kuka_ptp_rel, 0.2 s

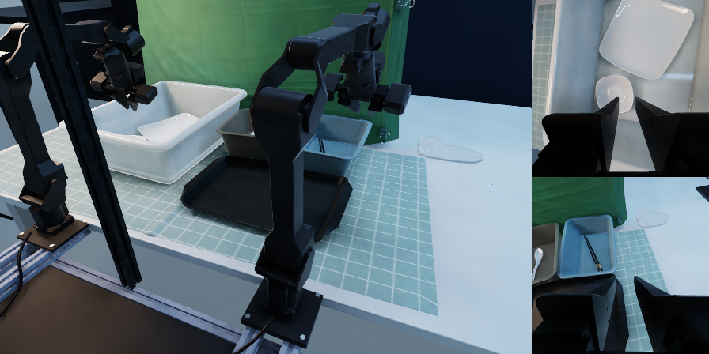R joints -9 84 84 -51 0 1, 381 -362 257, 62 -10 -78, -17 -99 -1, 26. L joints -1 93 86 -64 -12 -3, 360 331 183, 32 20 -93, 11 -98 -18, 22. Camera -384 -429 533, 78 33 -53, 38 -92 -1

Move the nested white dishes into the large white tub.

L: PTP_REL {A1 0.95, A2 -1.72, A3 0.33, A4 0.85, A5 1.33, A6 0.06}
L: GRIP(23.4)
